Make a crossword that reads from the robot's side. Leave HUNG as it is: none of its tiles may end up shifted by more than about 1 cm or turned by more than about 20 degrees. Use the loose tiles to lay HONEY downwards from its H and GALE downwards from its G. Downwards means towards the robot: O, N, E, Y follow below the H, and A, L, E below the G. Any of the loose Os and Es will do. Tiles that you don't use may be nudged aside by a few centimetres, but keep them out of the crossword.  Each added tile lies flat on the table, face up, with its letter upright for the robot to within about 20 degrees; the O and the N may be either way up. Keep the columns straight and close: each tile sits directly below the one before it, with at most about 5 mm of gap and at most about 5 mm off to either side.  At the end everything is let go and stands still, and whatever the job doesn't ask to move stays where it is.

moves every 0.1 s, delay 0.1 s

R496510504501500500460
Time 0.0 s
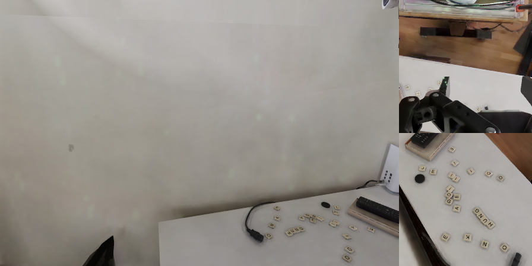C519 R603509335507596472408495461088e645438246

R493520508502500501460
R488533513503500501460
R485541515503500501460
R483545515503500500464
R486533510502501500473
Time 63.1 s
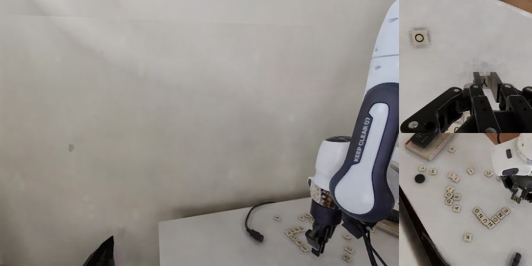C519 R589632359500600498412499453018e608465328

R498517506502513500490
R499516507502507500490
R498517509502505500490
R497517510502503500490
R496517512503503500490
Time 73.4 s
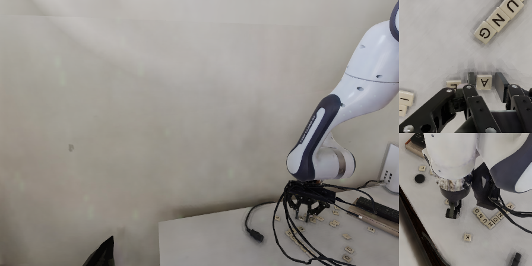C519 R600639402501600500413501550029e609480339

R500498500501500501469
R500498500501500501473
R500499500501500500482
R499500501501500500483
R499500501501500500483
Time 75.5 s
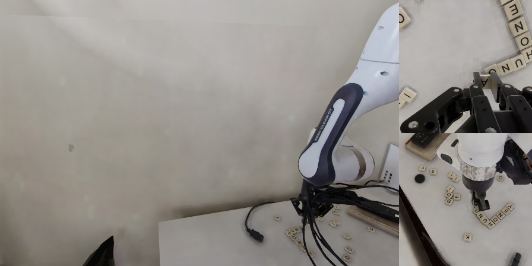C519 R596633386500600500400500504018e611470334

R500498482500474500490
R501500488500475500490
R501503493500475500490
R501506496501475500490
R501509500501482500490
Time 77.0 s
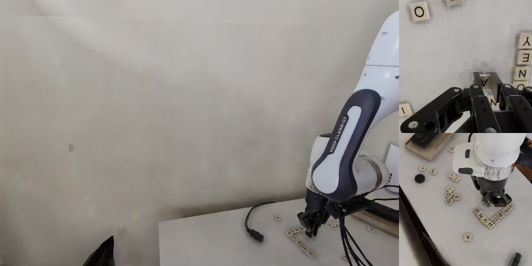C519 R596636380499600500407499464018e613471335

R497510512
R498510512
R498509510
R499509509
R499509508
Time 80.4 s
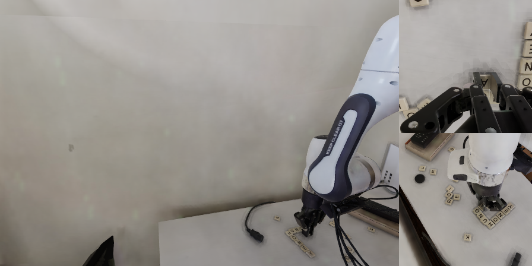C519 R595638383499600500407499463018e614474337

R500498501500500500509
R500498501500500500509
R500498500
R501491498
R501484496
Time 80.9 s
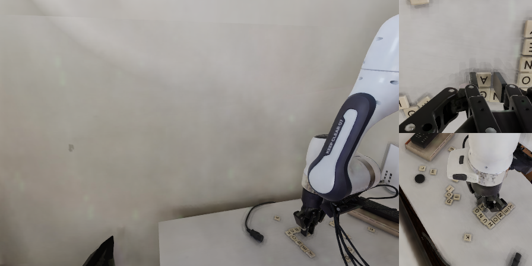C519 R595637383499600500407499463026e614472336

R510481503500506499500
R518479509500512499500
R529485518500515500500
R536491523500516500500
R537497524499515501500
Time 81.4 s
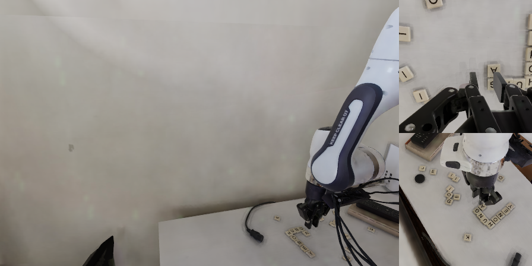C519 R604631388501600501403501475026e618469335

R538501527499515501500
R536503530499515502500
R533504531500515502500
R533506532500515502500
R533509533500515501500
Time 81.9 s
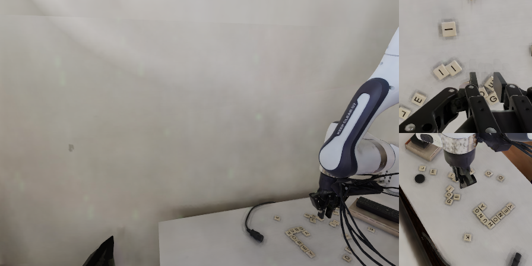C519 R618629396501600501400501491026e624469336

R531511533500514501500
R532512534500515501500
R533513534499515502500
R533514534499514502500
R532514533500515502500
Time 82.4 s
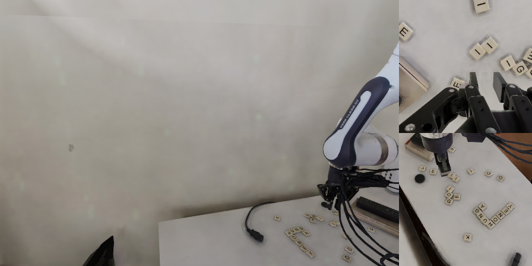C519 R631628405502600500400501508026e630471338

R529514531500515502500
R524514528500514502500
R515514522500510502500
R511516520500512502500
R509517517500513502500
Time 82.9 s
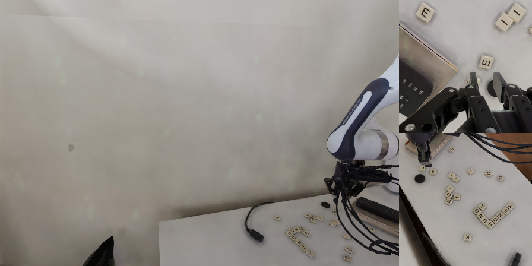C519 R641629413501600501403501523026e634474340

R508518516500513502500
R507519514500514502500
R505521512500515502500
R503520510500514501500
R501521508500510501500
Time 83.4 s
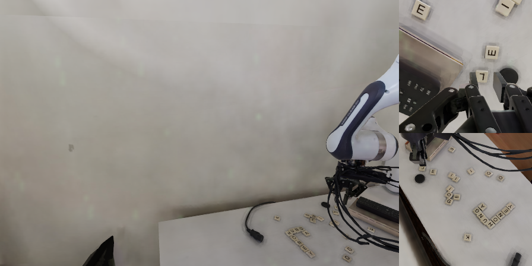C519 R644631415501600501408501539026e634477342

R499521508500506501500
R498520508500503501500
R498519508
R498517508
R498515507
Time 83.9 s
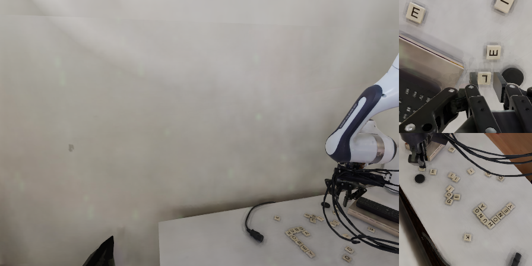C519 R644633415501600500409501542026e634479343

R498514507
R498513507
R498513507
R498513507
R499512506
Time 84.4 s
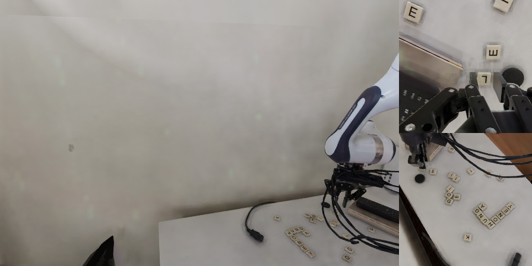C519 R644635416501600500410501543026e634480344

R500509505
R501505503
R501501502
R501498501
R501497500
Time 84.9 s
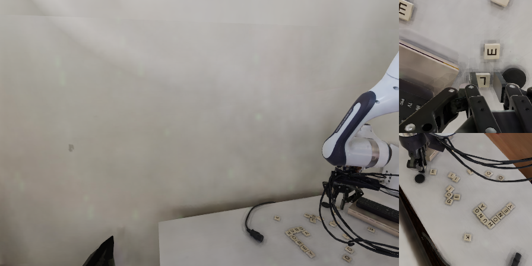C519 R644637417500600500410500544026e634483345

R501497499
R500497498
R500497498
R500498498
R500498498
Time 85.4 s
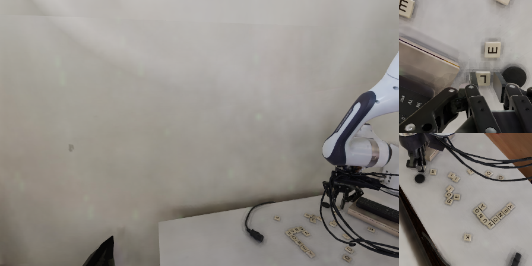C519 R644637417500600500410500543026e634483345

R500498498
R500498498
R500498498
R500498498
R500498498
R500498498
R500498498
R499499498
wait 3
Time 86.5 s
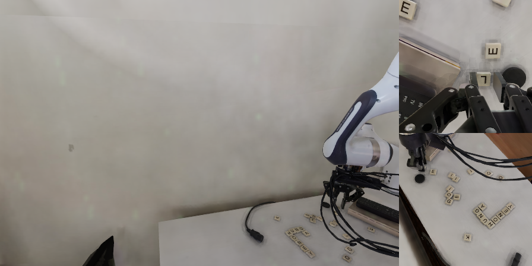C519 R644637417500600500410500543026e634482345

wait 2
R499502501
R499503501
R499505501
R500506501
R500507501
R500508501
R500508501
R500508502
R500508502
R500508502
R499508503
R499506503
R499504504
R499502505
